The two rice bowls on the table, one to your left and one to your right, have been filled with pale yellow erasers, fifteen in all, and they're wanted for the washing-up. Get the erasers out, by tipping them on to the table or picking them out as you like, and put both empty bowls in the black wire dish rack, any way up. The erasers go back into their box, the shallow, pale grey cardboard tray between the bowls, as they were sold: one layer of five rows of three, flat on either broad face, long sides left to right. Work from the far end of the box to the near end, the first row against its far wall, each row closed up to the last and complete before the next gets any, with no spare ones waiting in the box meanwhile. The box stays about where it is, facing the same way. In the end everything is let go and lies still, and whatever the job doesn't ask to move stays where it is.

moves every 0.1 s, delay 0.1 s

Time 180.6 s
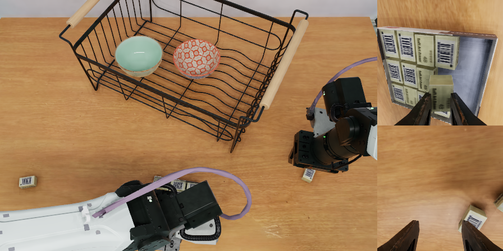C561 R565672325484597517597519484041 L496673294507594534488535407019

R518504493490526488500
R515499495495516490500
R512495501499509491500
R511494504500506492500
R511494504501504492500
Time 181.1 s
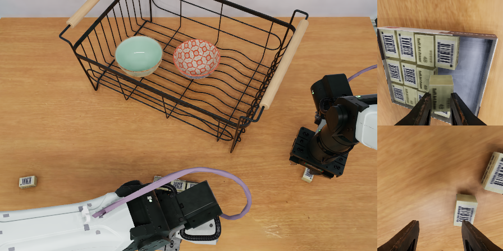C561 R567674322491599507590511458041 L496673294507594534488535407019

R510494505501503492500
R510495504501502492500
R508496502500501494500
R506499501500501496500
R504500500
